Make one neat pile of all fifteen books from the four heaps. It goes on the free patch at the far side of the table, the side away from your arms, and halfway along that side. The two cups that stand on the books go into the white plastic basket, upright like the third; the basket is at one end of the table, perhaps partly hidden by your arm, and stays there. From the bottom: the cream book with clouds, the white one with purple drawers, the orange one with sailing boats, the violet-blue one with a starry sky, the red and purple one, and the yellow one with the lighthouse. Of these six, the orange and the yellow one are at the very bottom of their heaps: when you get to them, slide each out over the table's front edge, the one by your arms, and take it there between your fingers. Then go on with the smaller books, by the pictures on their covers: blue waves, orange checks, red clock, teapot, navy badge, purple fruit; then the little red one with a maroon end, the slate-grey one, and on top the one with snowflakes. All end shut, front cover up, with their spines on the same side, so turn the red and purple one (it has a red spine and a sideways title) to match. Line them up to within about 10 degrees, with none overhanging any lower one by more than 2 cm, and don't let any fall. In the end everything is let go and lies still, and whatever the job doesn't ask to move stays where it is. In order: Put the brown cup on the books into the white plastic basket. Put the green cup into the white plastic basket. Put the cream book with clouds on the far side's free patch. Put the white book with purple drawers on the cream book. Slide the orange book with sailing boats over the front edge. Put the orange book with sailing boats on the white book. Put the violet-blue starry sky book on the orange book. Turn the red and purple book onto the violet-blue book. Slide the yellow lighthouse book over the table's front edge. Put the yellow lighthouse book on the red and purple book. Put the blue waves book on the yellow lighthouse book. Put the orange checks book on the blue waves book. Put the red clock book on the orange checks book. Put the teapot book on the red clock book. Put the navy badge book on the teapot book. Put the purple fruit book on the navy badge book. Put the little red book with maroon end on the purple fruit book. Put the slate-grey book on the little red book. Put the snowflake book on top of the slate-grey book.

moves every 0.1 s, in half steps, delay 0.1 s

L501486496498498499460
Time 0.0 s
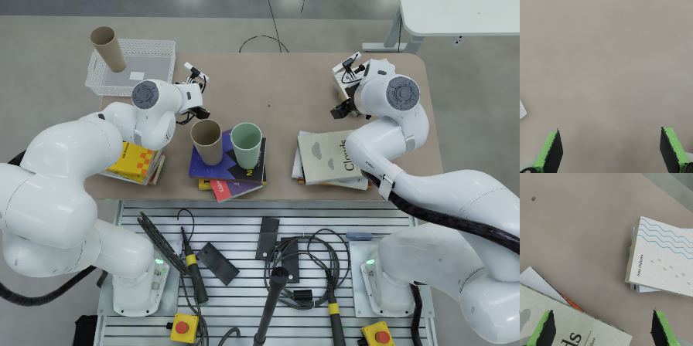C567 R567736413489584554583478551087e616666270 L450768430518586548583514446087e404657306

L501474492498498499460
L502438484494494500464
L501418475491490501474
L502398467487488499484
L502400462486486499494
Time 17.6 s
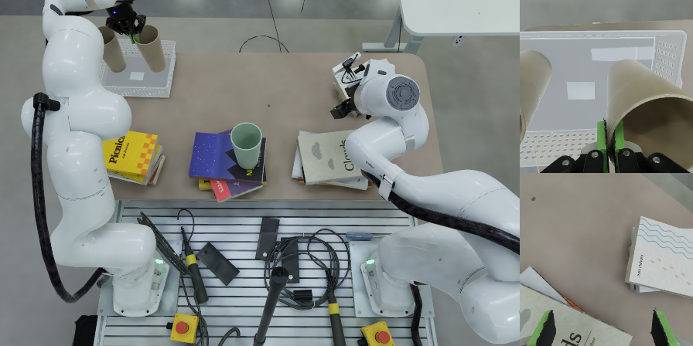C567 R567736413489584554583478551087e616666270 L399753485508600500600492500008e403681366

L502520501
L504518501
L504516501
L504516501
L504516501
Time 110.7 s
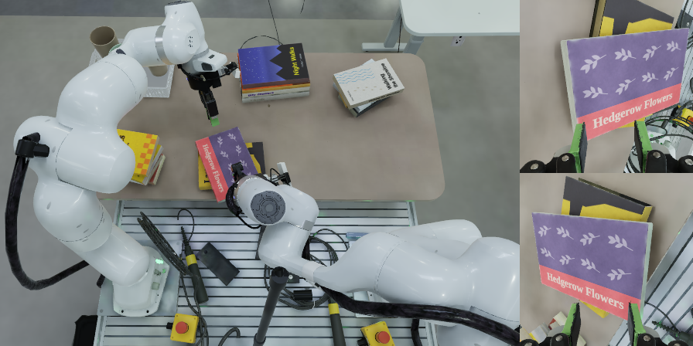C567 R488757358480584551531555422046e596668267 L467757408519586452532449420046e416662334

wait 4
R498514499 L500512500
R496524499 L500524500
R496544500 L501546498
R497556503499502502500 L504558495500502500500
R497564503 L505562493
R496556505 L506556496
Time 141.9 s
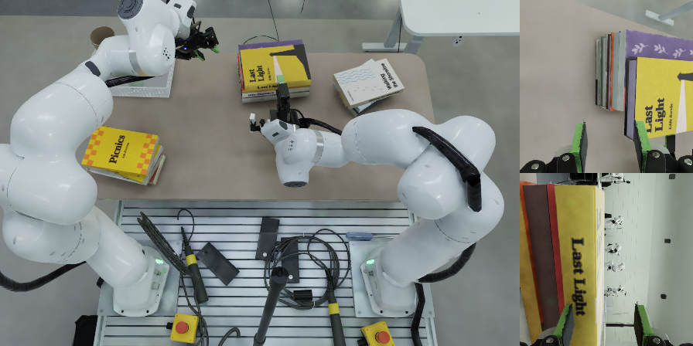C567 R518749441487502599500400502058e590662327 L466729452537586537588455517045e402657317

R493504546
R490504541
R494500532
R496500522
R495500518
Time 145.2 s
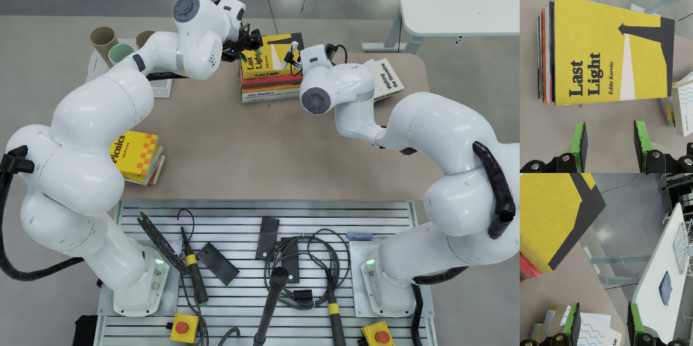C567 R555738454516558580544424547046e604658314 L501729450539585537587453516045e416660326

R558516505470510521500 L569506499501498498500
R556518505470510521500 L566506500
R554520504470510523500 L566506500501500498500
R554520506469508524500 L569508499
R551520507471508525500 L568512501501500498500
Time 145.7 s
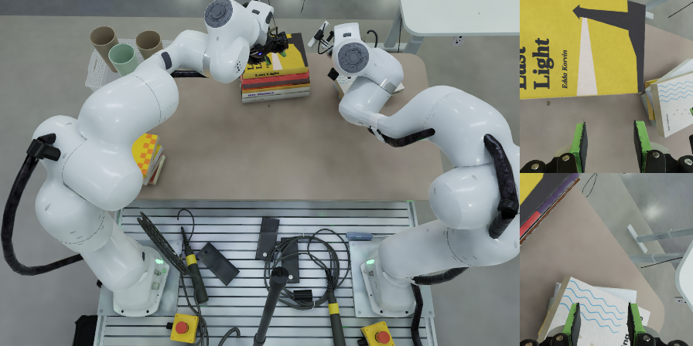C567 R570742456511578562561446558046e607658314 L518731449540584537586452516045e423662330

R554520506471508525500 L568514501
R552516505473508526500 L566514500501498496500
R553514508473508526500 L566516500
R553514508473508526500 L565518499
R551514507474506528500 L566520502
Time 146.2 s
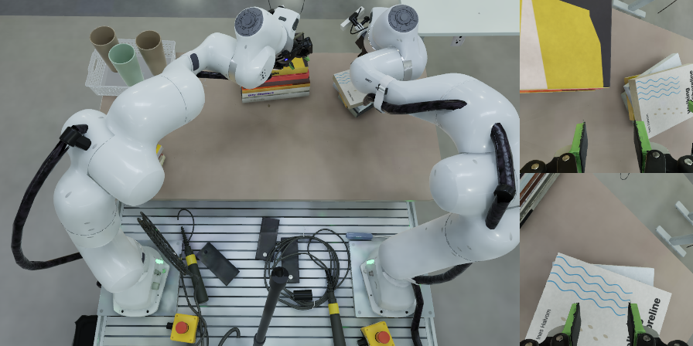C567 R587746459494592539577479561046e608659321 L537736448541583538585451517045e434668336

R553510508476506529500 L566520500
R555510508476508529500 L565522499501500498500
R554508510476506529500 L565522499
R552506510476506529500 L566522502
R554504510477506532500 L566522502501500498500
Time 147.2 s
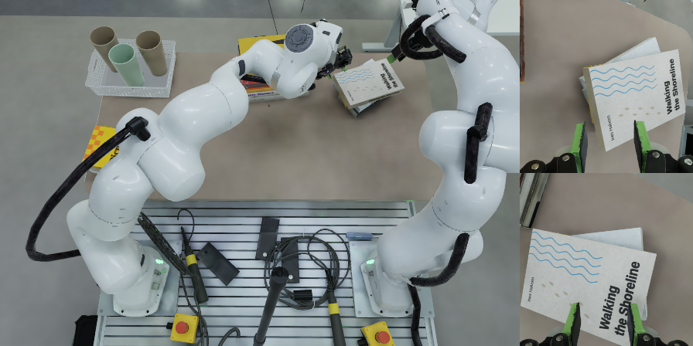C567 R613750463456589509581535547046e612666343 L566746447542582538585449516045e451682344

R522500504492502514500 L528510500
R501496503495500509500 L518504503
R501498503495500507500 L516502502
R506500500495502507500 L519506501
R506498500495502507500 L514506501
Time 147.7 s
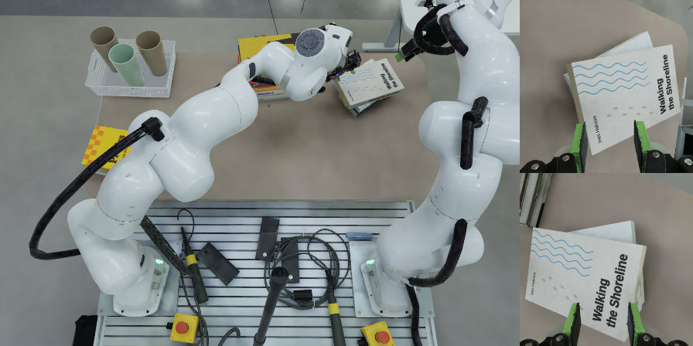C567 R618750464449586506579543544046e614670349 L572749447543582538584448516045e455686345

R502498501498500506500 L511502500
R502498501497500507500 L513502501
R503500499497500507500 L514504501
L509504504
R496498500
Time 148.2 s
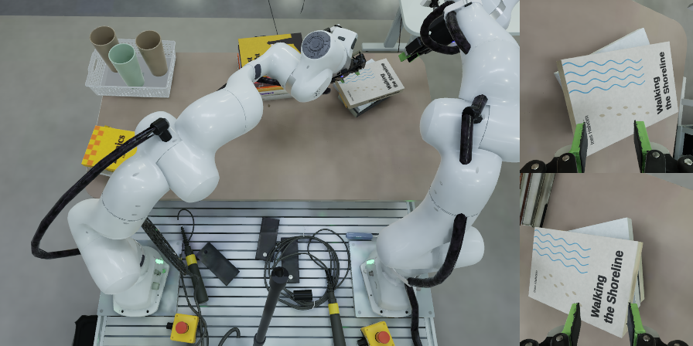C567 R621750464446584504577548542046e615671351 L575750447543582538584448516045e457689346

R492496499
R494498500
R494498500
R494498498
R496498499
hold
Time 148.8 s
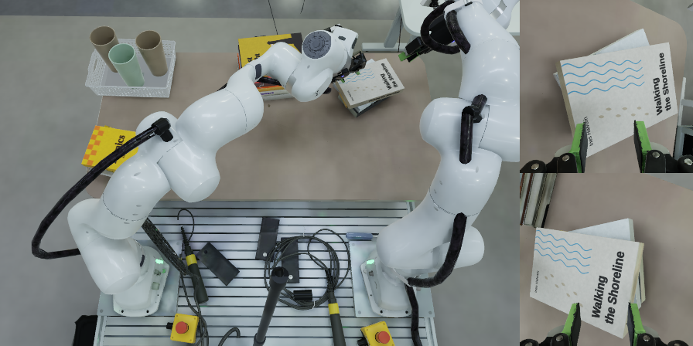C567 R620750464445584504577548542046e615672352 L575750447543582538584448516045e458690346

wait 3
R498512499 L498512499
R496524499 L498524499
R494546498500502500500 L498542499
R493556497 L500554500501502498500
R493562497501502498500 L501562503
R496558500 L503556503
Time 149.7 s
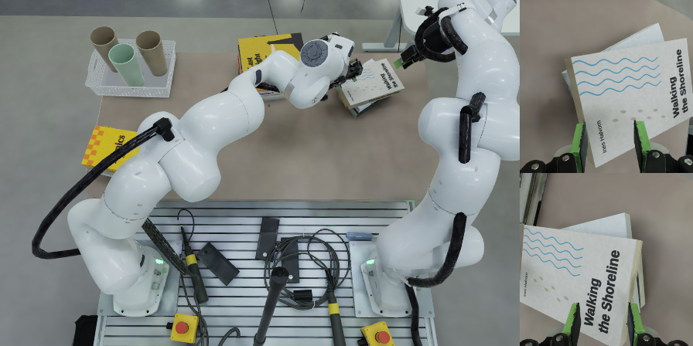C567 R619761463445584504577549541046e615672353 L574761447543582538584449515045e458691347

R497536501 L504532501
R499530502 L506524500
R497526501 L504526501
R497530501 L505530504
R490518498 L513516505
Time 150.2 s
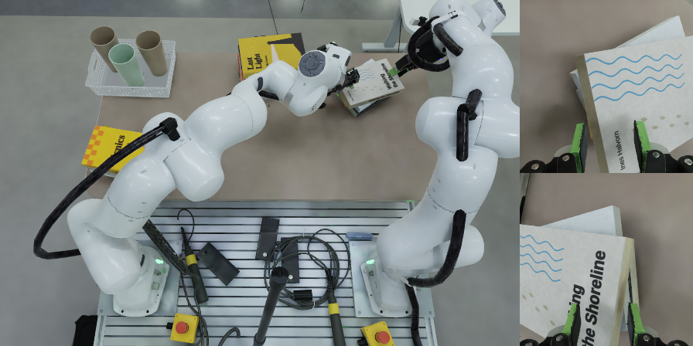C567 R618770462446584504578548541046e614673354 L575770447543582538584448515045e460694348

R486502497 L517498507
R482498495 L518496505
R491500496 L511502504
R493502497 L509502504
R491500496 L510496502
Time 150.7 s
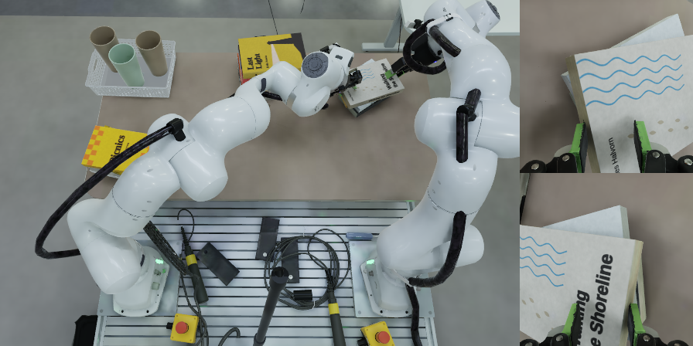C567 R615770462446584504577548541046e613672353 L578770448544582538584448515045e461697349

R485500494 L512494502
R481500493 L514494503
R481500493 L514494503
R481500493 L514494501
R481500493 L514494501
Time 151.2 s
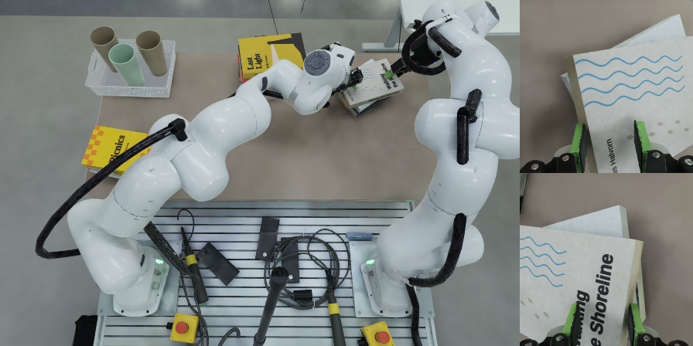C567 R615770462447584506578547541046e613671352 L578770448542583537585449516045e462698350

R481500493 L514494501
R481500493 L514494501
R481500493 L514494501
R481500493 L514494501
R481500493 L514494501
R481498493 L514494501
R481500493 L514494501
R481500493 L514494501
R481500493 L514494501
R481500493 L514494501
R479494492 L517488500
R478488491 L519482501
R478466491 L518462503
R475450492 L516446502
R473432492498498506500 L515426499
R471426491496498505500 L513420499
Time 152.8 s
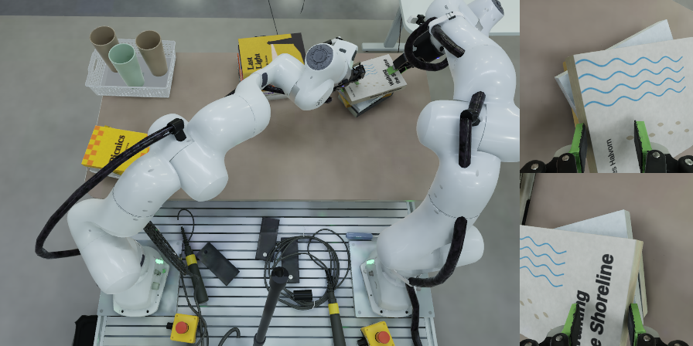C567 R615761462447585507579546541046e613670349 L578761449542583537585450516045e460696349

R458434492496500505500 L499430504504504495500
R442444495496500505500 L484442507504504495500
R425464499496500505500 L465460512502504494500
R418470500496502505500 L461466513502506494500
R416474502496502505500 L458470514502506494500
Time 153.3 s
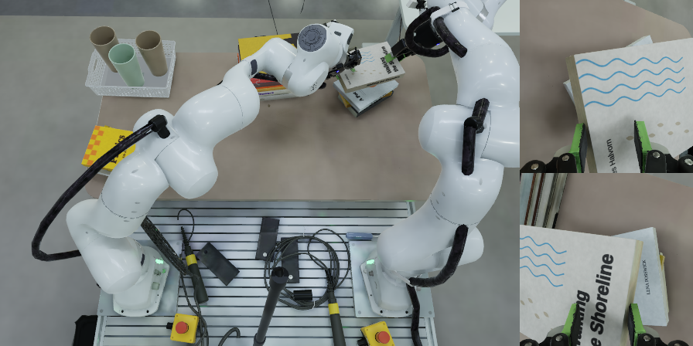C567 R608750463447584507579547539046e612668345 L570749451542583537586450514045e455689348

R416472500 L459470512502506494500
R416470500498502506500 L460468510502506494500
R416470500498502506500 L459468512503506493500
R416472502498502506500 L458468514503506493500
R416474502498502506500 L459468512502506494500
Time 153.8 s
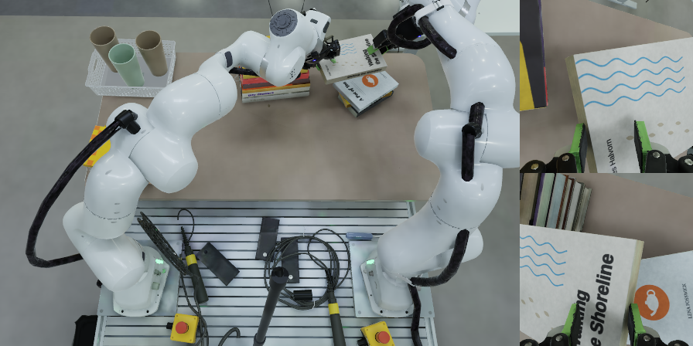C567 R591743465446584509580548535046e609666343 L553743455544583535586450510045e444679346

R416474502498502506500 L461470513502506494500
R416474502498502506500 L459472512502506494500
R414478501498502506500 L458476514502506494500
R413480503498502506500 L458478514502504494500
R413484503498502506500 L458482514500504494500
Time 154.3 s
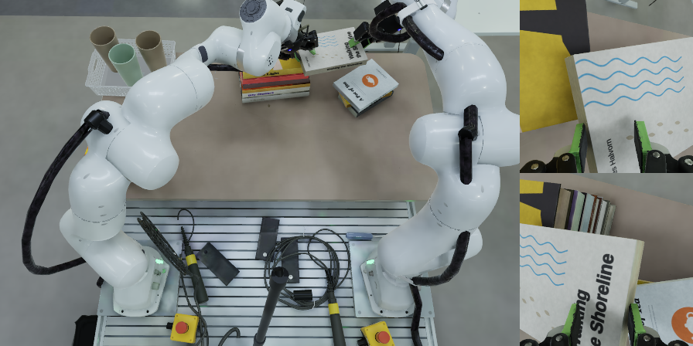C567 R575738468446583511581549532046e605666343 L536738459545583533586450507045e435672345

R413486503498502506500 L457484511502506494500
R411492504498502506500 L456488513502506494500
R412494505499504504500 L457492511502506494500
R412498505 L458496514500506496500
R412500505500502504500 L458498514500506496500
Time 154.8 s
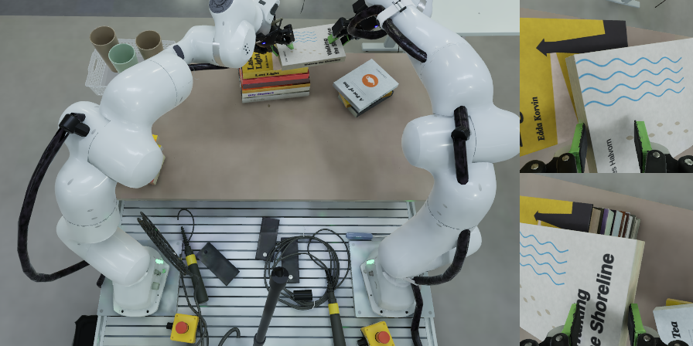C567 R558737470445583512582550529046e602667344 L519737463547583531586450503045e427669343

R414504505498502506500 L459498512502506494500
R414504505498504506500 L461500513502506494500
R414504505 L459502512502506494500
R416504506500502504500 L463502513501506496500
R439500502 L487498506
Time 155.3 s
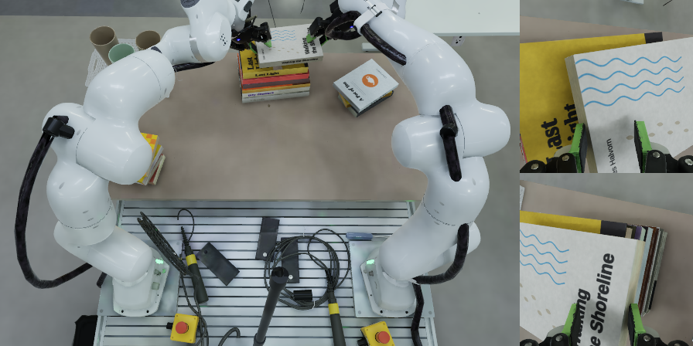C567 R542739472445582514582551526046e597669346 L502739467548583529586450499045e422667342

R449504499500502504500 L497502503
R453506499 L499506504502502494500
R444510500 L492508505502504494500
R451508500 L499504504
R465506497 L513502501
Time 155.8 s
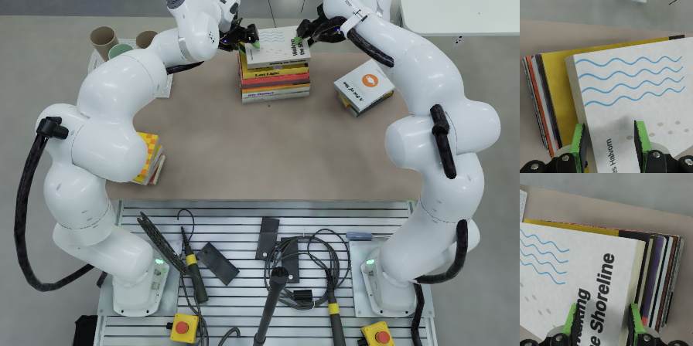C567 R535743474445582515583551525046e595670348 L496743468549582528586449497045e420666343

R472508495499500504500 L520504499
R472510495 L520506499
R471510497 L519508501
R472508495 L519508501
R474508496 L521508502
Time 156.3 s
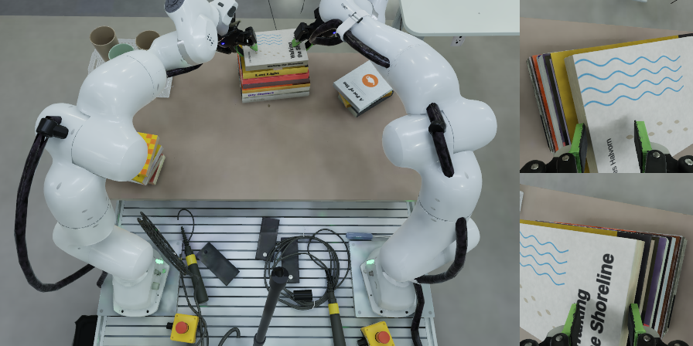C567 R534746474445582515583551524046e594671349 L495746468549582528586449497045e420667343

R474502496 L522502500
R474498494 L522496500
R474498494 L522496500
R474498494 L522496500
R474498494 L522496500
R474498494 L522496500
R474498494 L522496500
R474498494 L522496500
R474498494 L522496500
R474498494 L522496500
R474498494 L522496500
R474498494 L522496500
R474498494 L522496500
R474498494 L522496500
R490500498 L509498499
R504500501 L496500500
R514490503 L486488499
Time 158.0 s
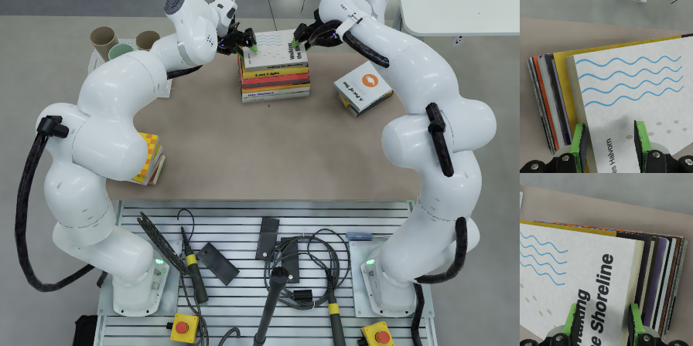C567 R534746474444581515582552524046e594671349 L495747468550582528586448497045e420666342

R526478506 L475476499
R511452498 L471452493
R494438487500500500500 L473438487498502499500
R466460472498504499500 L462460477
R452492462 L450488470497504501500
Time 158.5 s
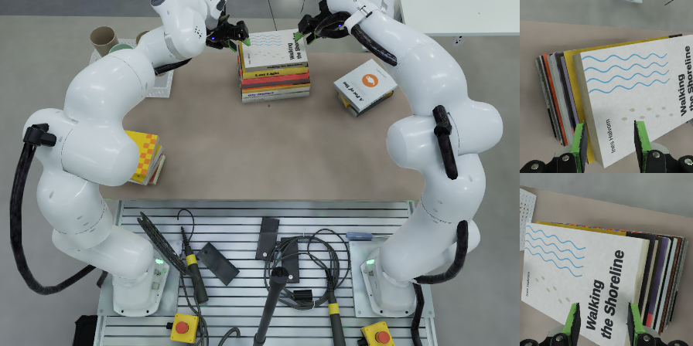C567 R534735472443581515581553523046e595669346 L488735466551581528585448496045e416663337

R447512460498504499500 L440510466
R449506461498506499500 L447502464498504499500
R454500458 L447498464498504499500
R449502459499504497500 L445502464496504499500
R447506460 L445502466
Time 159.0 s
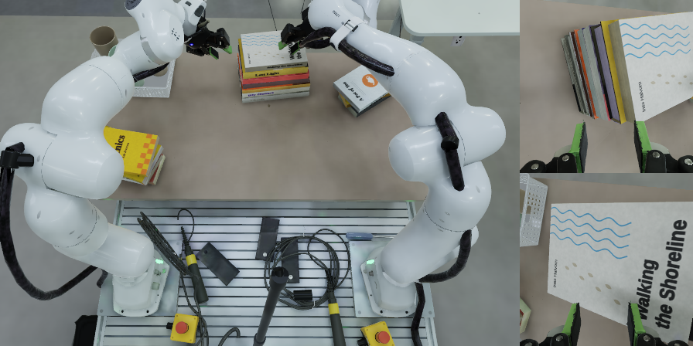C567 R519737460444581515582554520046e594666339 L472737456551583524586449495045e411660328

R449506461498504499500 L447502464499504497500
R453504460498506499500 L447502464498504499500
R453502460 L447502466498504499500
R449502459500504500500 L446500468500504500500
R449504461498506499500 L447500464498504499500
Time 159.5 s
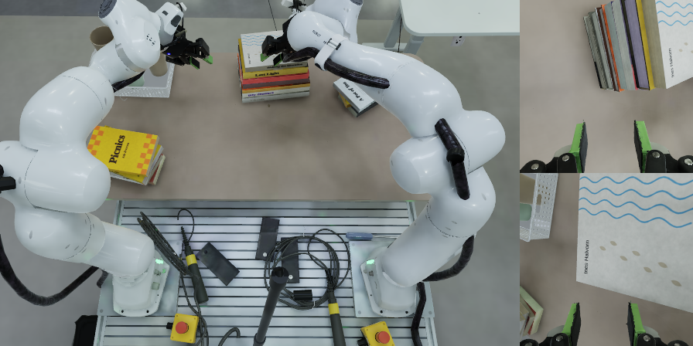C567 R505737450444581515583554516046e592664335 L458737447552583521585448493045e406658319

R451504461 L447502464498504499500
R449502461500504500500 L447502466498504499500
R449504461500504500500 L445502466498504499500
R451504461498504499500 L445502466
R449502461498504499500 L446502468500504500500
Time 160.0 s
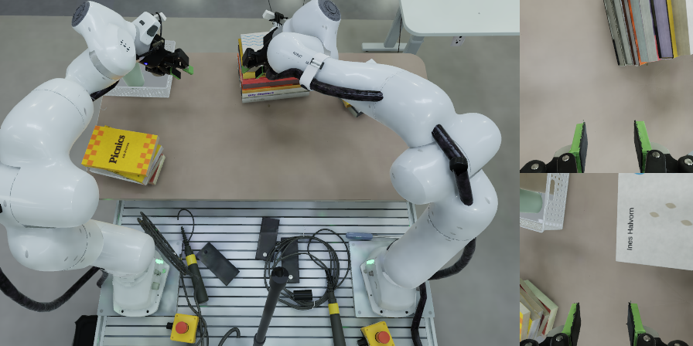C567 R493738440444582515583554513046e591664331 L445738439553583518585448491045e403657311

R449502461500504500500 L447502466500504500500
R451504461500506500500 L447500466497504501500
R449504461 L445500466497504501500
R449502461498504499500 L447500466498504499500
R448504463 L447502466498504499500
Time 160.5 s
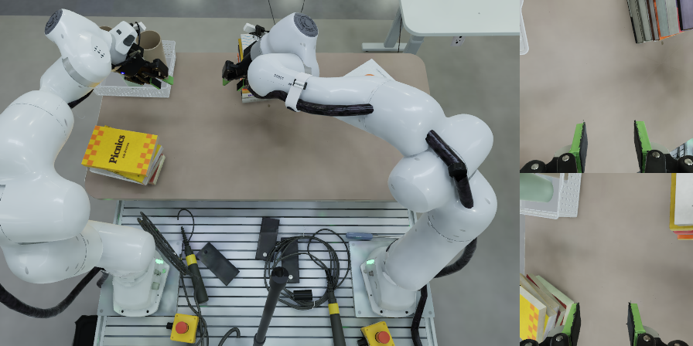C567 R478739428445582516583555508046e588664329 L430739429553584514585448489045e400657303

R447504464498504499500 L447502464
R447504464498506499500 L448500467500504500500
R447502464 L447500466500506500500
R445502464500504500500 L445502466
R445504464500506500500 L447500466498504499500
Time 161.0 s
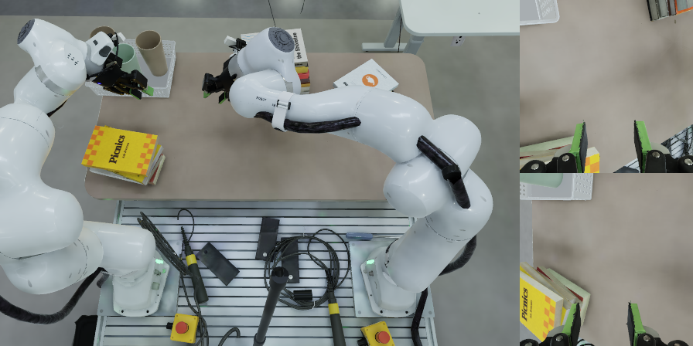C567 R464739417445582516584555504046e584665328 L415739420553584511585449487045e398658297

R447504464 L449502465498504499500
R445502464500504500500 L446500468497504501500
R445502464497504501500 L446500468497504501500
R445504464498504499500 L447500466
R445504464500504500500 L447500466500504500500
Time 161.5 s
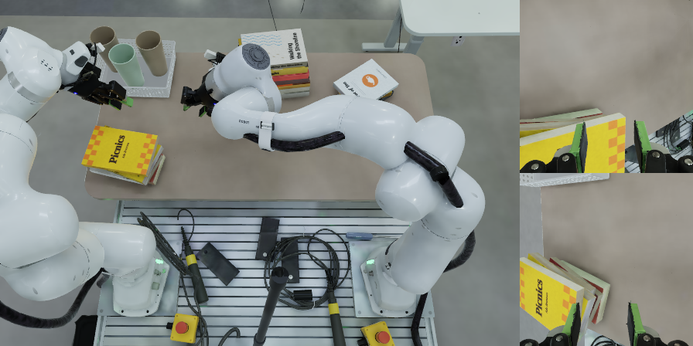C567 R450740406446582516584555500046e578667328 L402740411552585507585449486045e397659293

R445502464500504500500 L447502466500506500500
R445502464498504499500 L448500467
R445502464498504499500 L446500468498504499500
R445502464500504500500 L447500466
R447504464500506500500 L446500468498504499500
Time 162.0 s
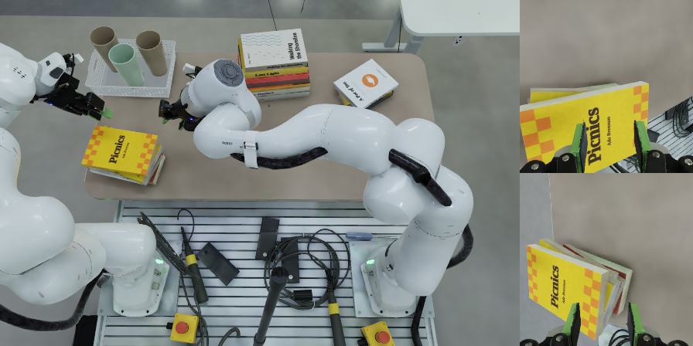C567 R436741395446583517583555497046e572670327 L388741401552585504584449483045e396659290

R447502466 L450500470500504500500
R466500483 L470498482
R473500485500502500500 L473500485500502500500
R475500486498504499500 L473500485498504499500
R466502476 L466500483
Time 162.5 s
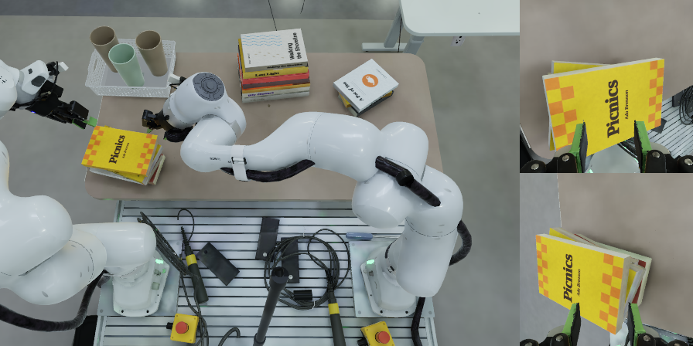C567 R427741389446583517583555494046e567672327 L379741396552585502584449482045e395659289

R475504486 L476498491
R485502494 L483500493
R486500492 L484500492500502500500
R483500489500502500500 L484500492
R485502494 L487498495
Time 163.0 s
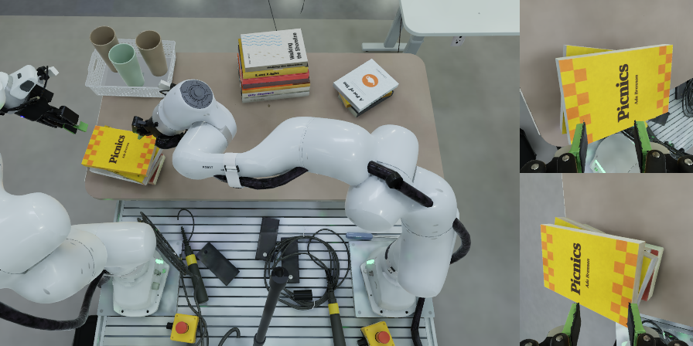C567 R422741385446583517583555493046e563674326 L374741392552585501584449481045e395659290

R489500496 L486500497
R487500495 L484500496
R488500493 L487500495500502500500
R493502497 L492498499
L496498500
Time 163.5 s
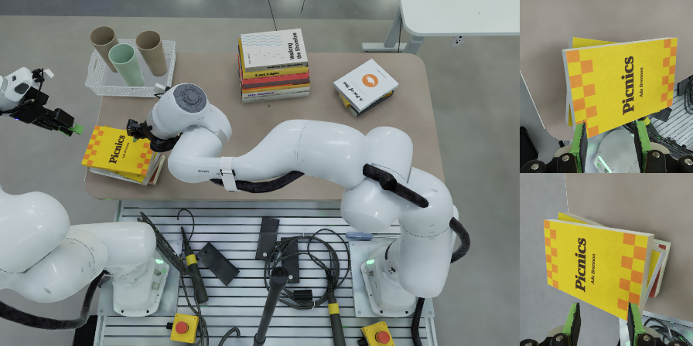C567 R419742383446583517583555493046e561676326 L371741390552585500584449481045e395659290

hold
hold
hold
hold
hold
hold
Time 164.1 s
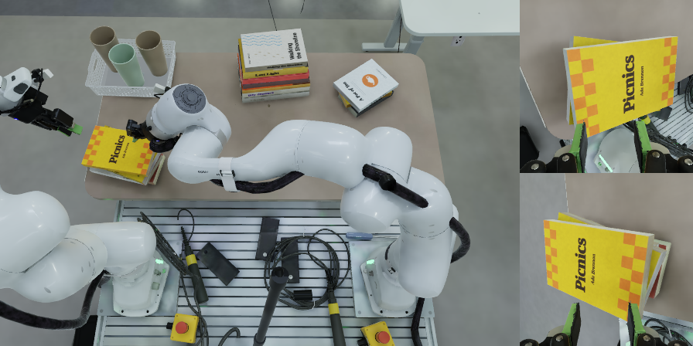C567 R419742383447583518583555493046e561676326 L371741391552585500584449481045e395659290

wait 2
R500512500499502502500 L501512503
R497524501 L503524503
R496544500500502500500 L505546504500502500500
R496556499 L505558504
R496560499499502502500 L503564503
R497556501 L503558503502502501500
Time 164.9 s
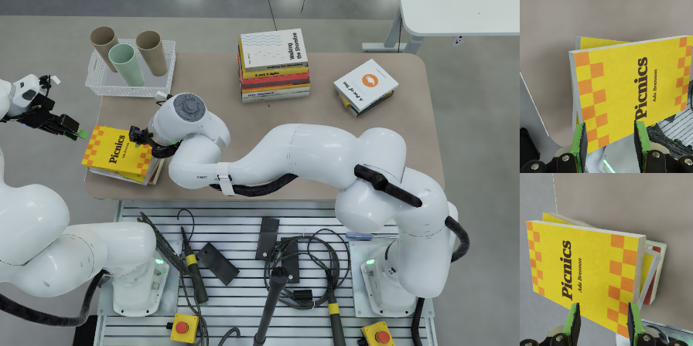C567 R418752383447583518583555491046e559678326 L371751391552585499583449480045e394659293

R498532499 L504534501
R496526499 L504528501
R497526497 L502528501
R498530499 L503534499
R489514502 L511518500
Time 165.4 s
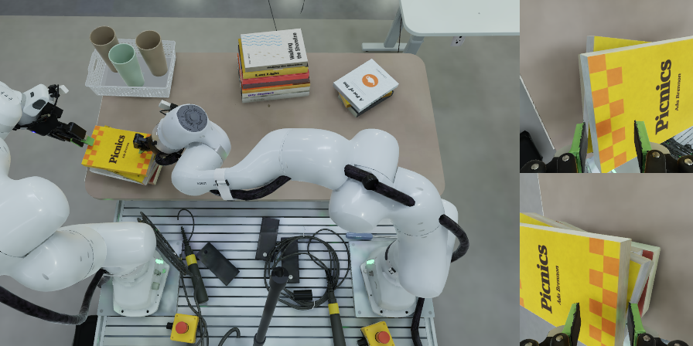C567 R417762383447583519583555490046e556681327 L372762391552585499583449479045e394658296

R485498501 L518502498
R482496502 L520498497
R485500501 L517500496
R489498502 L514502497
R489494500 L517500496
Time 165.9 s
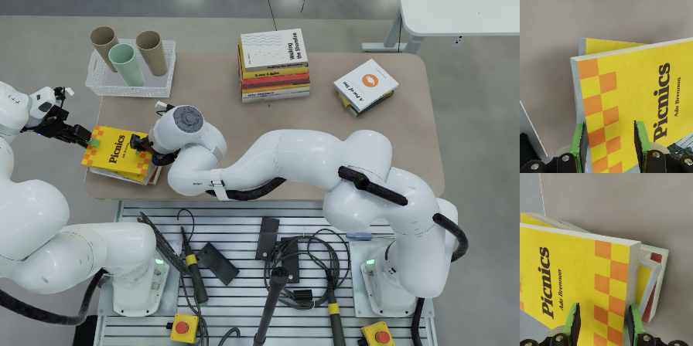C567 R414762383447583518583555490046e554683328 L375762391552585500583449479045e394659295

R485494501 L522500493
R485494501 L522500493
R485492501 L522500493
R485492501 L522500493
R485492501 L522500493
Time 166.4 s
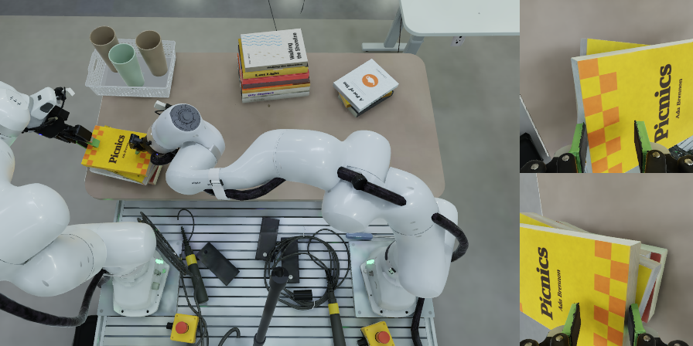C567 R414762384448584518584554490046e554683328 L375762391551586501584451479045e394659293

R485492501 L522500493
R485492501 L522500493
R485492501 L522500493
R485492501 L522500493
R485492501 L522500493
R487492501 L522500493
R487492501 L522500493
R485492501 L522500493
R485492501 L522500493
R484488502504500506500 L524494492
R482482502503500508500 L526490493
R489470506504500512500 L534478496
R498460510502498516500 L540470501498500495500
R517460522501496513500 L558472510496500494500
R528468532501496509500 L570478519497500492500
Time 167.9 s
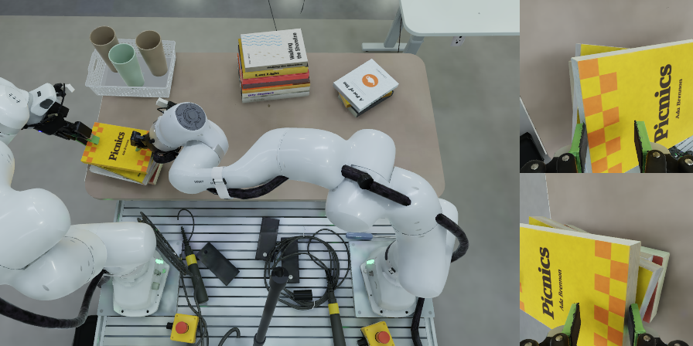C567 R416759385445582519582557491046e556681328 L377758392550587501585452479046e395659291

R534472539502496505500 L580482527497498492500
R535470537502496507500 L580480527498498493500
R534468535502496507500 L580478527498498493500
R536468535502494507500 L582478527498498493500
R534468535502494507500 L580478527498498493500
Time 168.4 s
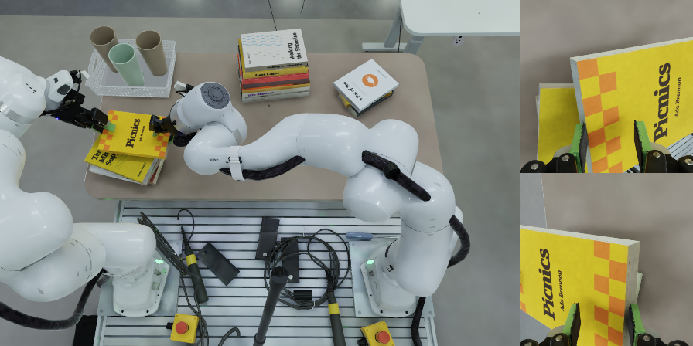C567 R431754397445581517582557495046e566674331 L391753401551586503585450482046e395659292

R536468535502496507500 L582478527498498495500
R534468535502496507500 L581478529498498495500
R534470533502496505500 L579478529498498493500
R532470534502494505500 L579478529498498493500
R533470532500494504500 L579478529498498493500
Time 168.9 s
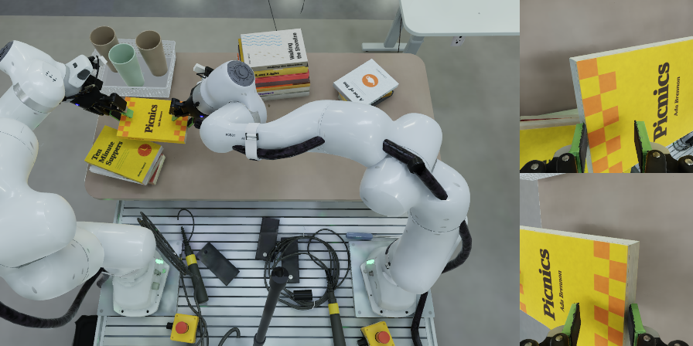C567 R445749407444581516582557498046e574670332 L405748410552585506585449485046e396658295

R534470533500496506500 L581476529498498495500
R534470533502496507500 L581478529498498495500
R531470531502494507500 L579478529
R531470531500494504500 L579478529498498493500
R532470534500496504500 L578476530498498493500
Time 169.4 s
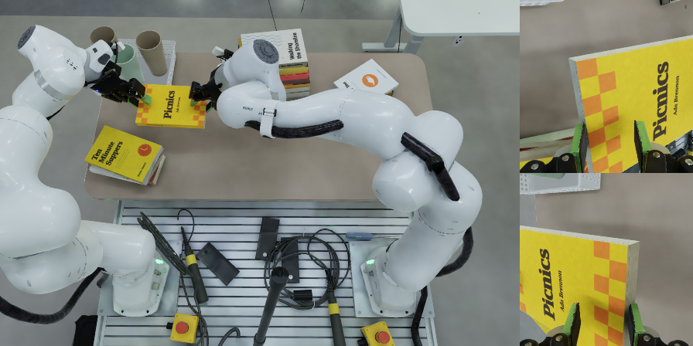C567 R459744418443581514582557501046e581667332 L419743419553585507585448488046e397658299

R531470531502496505500 L580476531500498494500
R531472531502494505500 L578476530
R531472531502494505500 L581476529498498495500
R531472531500496506500 L580476531498496495500
R531472531500496506500 L580476531500496496500
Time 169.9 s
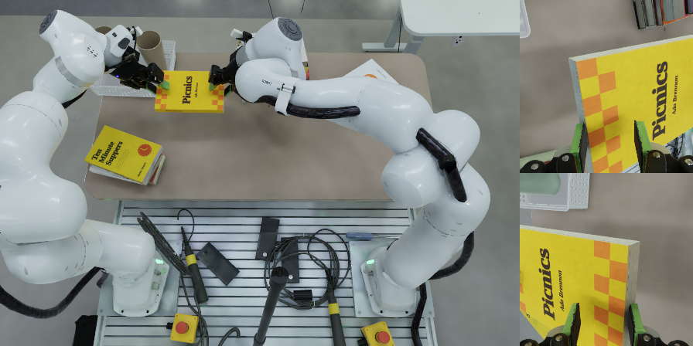C567 R473739428443581513582557504046e586665333 L433739429553584510584447491046e399657306

R531472531500494504500 L579478529
R528472532502494505500 L578478530500498496500
R528474532502496505500 L578478530498498493500
R529476531500496504500 L580480531500498494500
R531478531500494504500 L580482531500498496500
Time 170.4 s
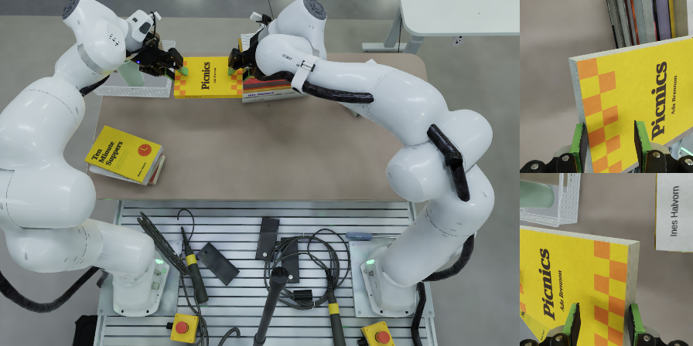C567 R487735439443581511582557507046e590665334 L447735438554583512584446493046e402657313

R530480533500494506500 L579484533500496496500
R529486535500494506500 L579486533
R527486534500494504500 L579490533500498496500
R527488534500494504500 L579490533500496496500
R527488534502494505500 L580490531501496496500
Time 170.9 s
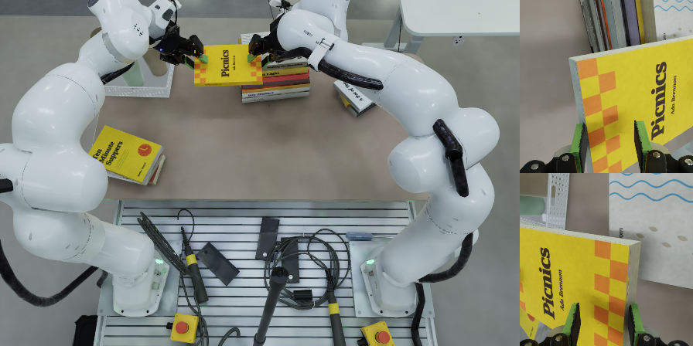C567 R502733449443581509582556511046e592666338 L461733447555583514584445496046e407658322

R527492534502494507500 L578492532502496494500
R527494534500494506500 L579494533500498494500
R527496534500494506500 L579496533500498496500
R527494536500494504500 L579496535500496496500
R527494536500494504500 L578494532
